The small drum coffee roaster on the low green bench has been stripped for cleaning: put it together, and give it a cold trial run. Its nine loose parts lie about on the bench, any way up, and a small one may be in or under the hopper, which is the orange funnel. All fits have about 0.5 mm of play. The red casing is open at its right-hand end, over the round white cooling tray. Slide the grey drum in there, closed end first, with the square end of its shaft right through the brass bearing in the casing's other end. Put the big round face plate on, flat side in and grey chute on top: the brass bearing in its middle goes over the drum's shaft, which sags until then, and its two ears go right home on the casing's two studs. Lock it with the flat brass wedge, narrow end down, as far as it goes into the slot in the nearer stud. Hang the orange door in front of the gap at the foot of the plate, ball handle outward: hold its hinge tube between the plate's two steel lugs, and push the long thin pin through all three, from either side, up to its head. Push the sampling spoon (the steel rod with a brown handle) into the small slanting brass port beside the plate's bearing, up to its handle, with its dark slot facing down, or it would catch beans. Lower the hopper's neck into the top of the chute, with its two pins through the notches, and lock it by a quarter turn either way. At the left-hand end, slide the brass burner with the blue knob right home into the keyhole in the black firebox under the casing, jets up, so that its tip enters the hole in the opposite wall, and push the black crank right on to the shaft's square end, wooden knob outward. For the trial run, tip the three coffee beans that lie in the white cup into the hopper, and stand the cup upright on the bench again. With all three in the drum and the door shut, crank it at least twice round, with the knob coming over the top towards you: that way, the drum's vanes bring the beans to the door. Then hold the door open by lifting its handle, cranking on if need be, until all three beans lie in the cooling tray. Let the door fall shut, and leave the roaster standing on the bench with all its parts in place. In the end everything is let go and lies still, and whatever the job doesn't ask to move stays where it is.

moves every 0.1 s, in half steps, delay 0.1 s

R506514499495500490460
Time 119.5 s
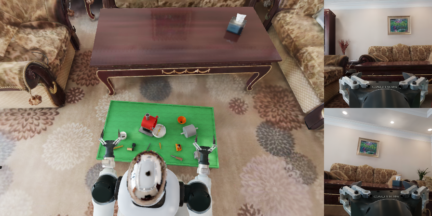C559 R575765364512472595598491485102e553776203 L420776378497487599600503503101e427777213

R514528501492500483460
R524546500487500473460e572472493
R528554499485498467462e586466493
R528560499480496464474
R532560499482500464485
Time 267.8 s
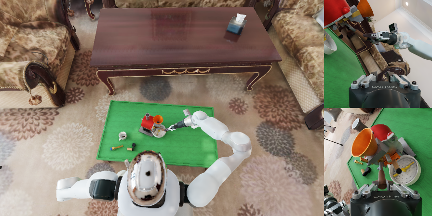C559 R512820392423564497553566553021e610726327 L503822347585491553523417449025e369776281

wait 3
R500500500506498497490
R500500500513494493490
R500500498519490490490
R498500498523490490490e500462502
R498502496525490487490e500458502
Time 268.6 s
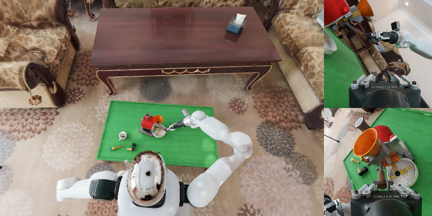C559 R512820393427568501553557562021e610724326 L503822347585491553523417449025e369776281

R497502492525488487490
R495500492523488490490
R499500494521490490490
R498498496517492492490
R498500496512494495490e498480500
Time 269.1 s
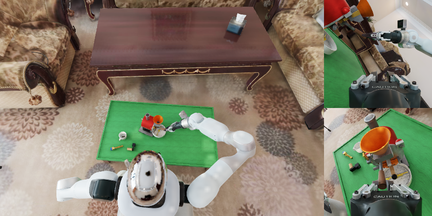C559 R511820393433574510552537577021e611718325 L503822347585491553523417449025e369776281

R500502496506496495490e496484502
R500502496
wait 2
R498502498
R496502500
R494502501
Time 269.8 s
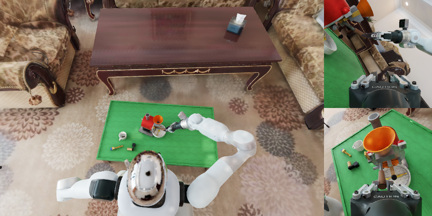C559 R511820393435575511551533580021e611716326 L503822347585491553523417449025e369776281

R494502503
R494502503
R494502505
R496502502e493490507
Re495490507
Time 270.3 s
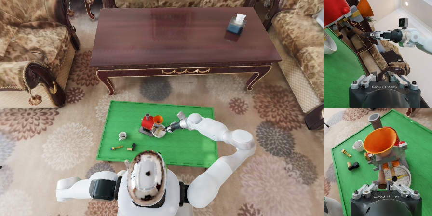C559 R510820393435575511551532580021e610716327 L503822347585491553523417449025e369776281

hold
hold
hold
R494504503
R487508507
R481510510
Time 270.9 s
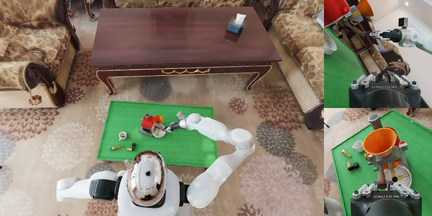C559 R509821393435575511551532580021e609715328 L503822347585491553523417449025e369776281

R479510510
R479508510
R481508510
R489504507500502502490
R491504507
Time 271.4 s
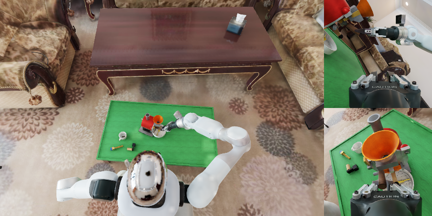C559 R504823395435575511551533580021e605717332 L503822347585491553523417449025e369776281

R489504507
R487504507
R493502507
R493502507
R491504507e487494511
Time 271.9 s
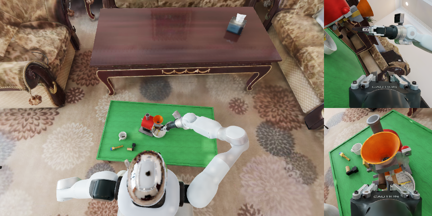C559 R502824396434575511551533579021e604718333 L503822347585491553523417449025e369776281

R492502505e491494509
hold
hold
hold
R500500502500500500519
R500500500500500500519
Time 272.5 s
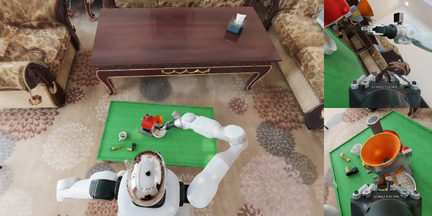C559 R501824397434574511551533579021e603717334 L503822347585491553523417449025e369776281

R500500500500500500517
R502500500500500500506
R514486497
R528472495
R538462494
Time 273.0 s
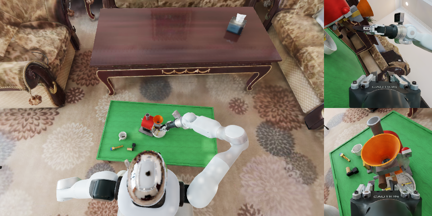C559 R502823397434574511551533579039e604716333 L503822347585491553523417449025e369776281

R537460492
R531466491
R525474493
R514488495
R508498497
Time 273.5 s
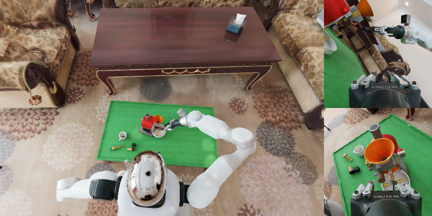C559 R509814396434574512551533579039e609711327 L503822347585491553523417449025e369776281

R502502496
R502502496
R502502496
R502502498
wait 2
L480504502503504508508
L460508504506506516508
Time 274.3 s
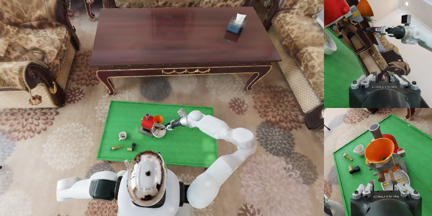C559 R510814395434574511551533579039e609711327 L503822347585492552523417449026e369774281

L437512512511508525506
L433512513511510529500
L449508511508506521500e472452499
L453506509508508519500e476454496
L440514506508510523500
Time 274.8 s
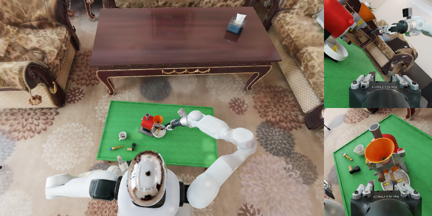C559 R510814395434574511551533579039e609711327 L490825349589505546534427441033e360761284

L443512514508506521500
L449508509508508521500
L440512506511510525500
L445510514510506521500
L447510511508506521500
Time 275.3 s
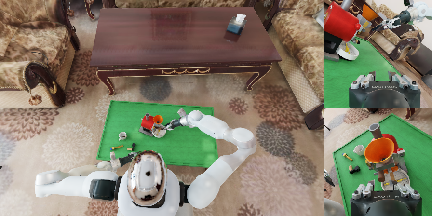C559 R510814395434574511551533579039e609711327 L475828350590520540543440433033e355747285

L437514510509510527500
L445510514508508523500
L447508511508506521500
L439512508511508525500
L445510512508508521500
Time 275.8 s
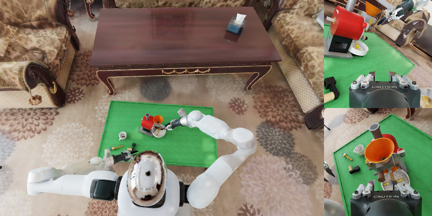C559 R510814395434574511551533579039e609711327 L462831352587535535548454425033e352735287

L447510511508508521500
L435514511511510527500
L443510514508506523500
L445510514508506521500
L437514510511510525500
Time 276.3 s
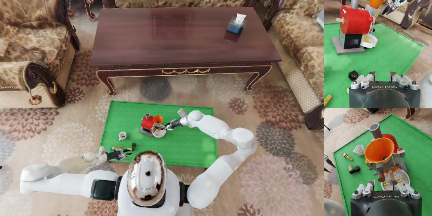C559 R510814395434574511551533579039e609711327 L448835353581549531550470419033e351724287

L443510514508506521500
L443510514508506521500
L435514511511510527500
L443510514510506521500
L445508514508506521500
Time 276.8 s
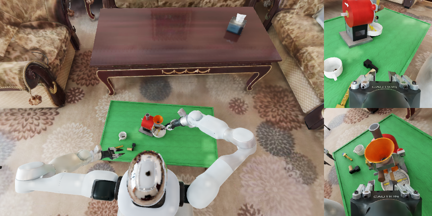C559 R510814395434574511551533579039e609711327 L433838355572563530547487413033e351716288

L435512511511508527500
L445508514508506521500
L447508511508508519500
L435512513511510525500
L441508514508506523500e505470512
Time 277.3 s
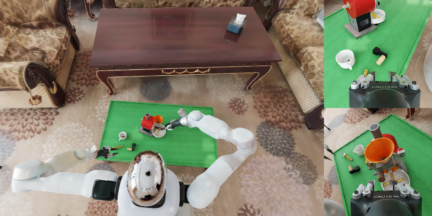C559 R510814395434574511551533579039e609711327 L419841357561574530542502409033e352711288

L447508511508506521500e505472512
L442512508508510523500
L446510507508508521500
L453506509508504517500
L460508506506504516500
